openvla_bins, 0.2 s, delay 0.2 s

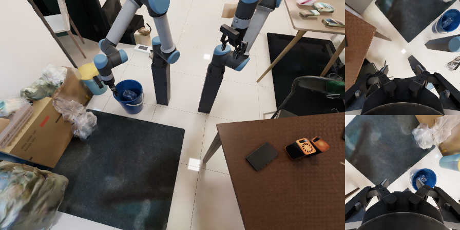R -426 -172 1136, -6 48 88, -60 -72 35, 85. L 307 -330 844, 0 52 85, -59 -69 42, 85. Camera 830, 0 -51 -86

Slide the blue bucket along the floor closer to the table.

126 135 173 131 126 128 255 128 128 128 128 128 128 255
